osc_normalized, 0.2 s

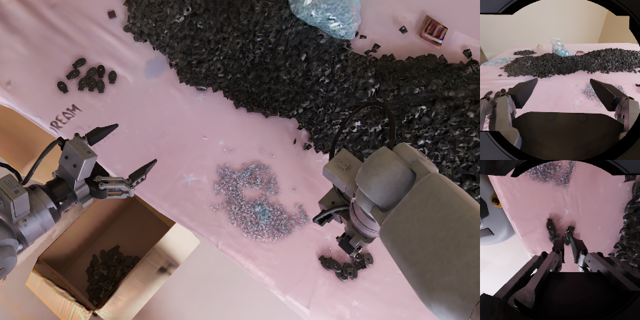R 505 -177 54, 1 -1 -100, 98 -20 1, 16. L 420 216 152, 96 -15 -25, -15 -99 1, 98. Camera 189 -161 953, 35 24 -91, 57 -82 0

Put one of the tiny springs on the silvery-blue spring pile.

[-0.025, 0.115, -0.019, 0.015, 0.000, -0.366, 0.69, 0.000, 0.000, 0.000, 0.000, 0.000, 0.000, -1.00]
